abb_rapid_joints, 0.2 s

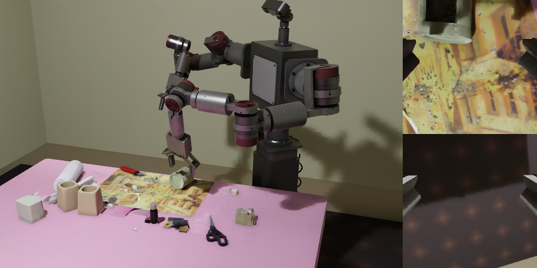R joints 135 -27 -88 -123 84 129 11, 312 -465 144, 30 1 -95, 65 -74 20, 82. L joints 4 73 -7 -52 -110 79 95, 432 135 104, -20 -38 -90, -61 77 -19, 82. Camera 946 1736 869, -33 -88 -34, -94 35 0
T_ROB_R: MoveAbsJ [135.2,-26.9,-88.1,-123.3,84.3,129.1,11.1], vmax, fine, tool0;
T_ROB_R: g_MoveTo 81.9;
T_ROB_L: MoveAbsJ [4.1,73.3,-7.5,-51.9,-109.7,79.3,95.4], vmax, fine, tool0;
T_ROB_L: g_MoveTo 81.7;

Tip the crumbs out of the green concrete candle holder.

T_ROB_L: MoveAbsJ [3.0,80.2,-7.2,-45.2,-110.1,79.3,96.9], vmax, fine, tool0;
T_ROB_L: g_MoveTo 82.6;
